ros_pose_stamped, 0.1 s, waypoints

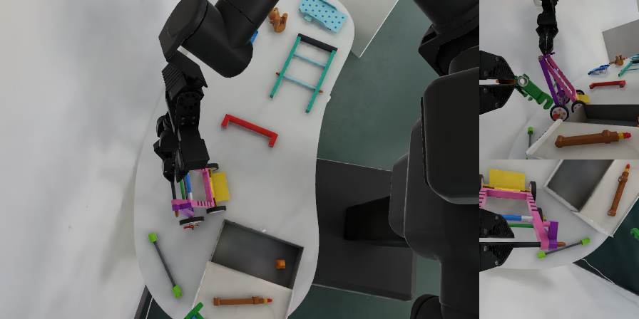R 505 61 267, 9 50 -86, 87 37 31, 7. L 318 428 253, 44 -86 -26, 15 36 -92, 8. Camera 329 160 963, 5 -23 -97, -98 -21 0
right_pose: {position: {x: 0.5046, y: 0.0615, z: 0.2668}, orientation: {x: -0.502, y: -0.823, z: -0.246, w: 0.096}}
right_gripper: {position: 0.0073}
left_pose: {position: {x: 0.3175, y: 0.4283, z: 0.2534}, orientation: {x: -0.068, y: 0.790, z: -0.563, w: 0.232}}
left_gripper: {position: 0.0078}

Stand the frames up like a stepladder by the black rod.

right_pose: {position: {x: 0.4655, y: 0.0453, z: 0.2585}, orientation: {x: -0.508, y: -0.820, z: -0.247, w: 0.092}}
right_gripper: {position: 0.0000}
left_pose: {position: {x: 0.3183, y: 0.4282, z: 0.2544}, orientation: {x: -0.066, y: 0.791, z: -0.563, w: 0.231}}
left_gripper: {position: 0.0000}
